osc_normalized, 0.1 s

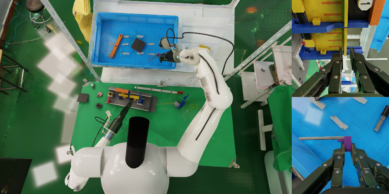R 639 -148 339, 48 33 -81, 61 -79 4, 12. L 375 58 144, 85 -52 0, 1 0 100, 13. Camera 40 -42 1347, 30 -1 -95, -1 -100 1

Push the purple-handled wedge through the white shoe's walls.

[-0.002, -0.002, -0.011, 0.000, 0.000, 0.000, 1.00, 0.000, 0.000, 0.000, 0.000, 0.000, 0.000, 0.72]
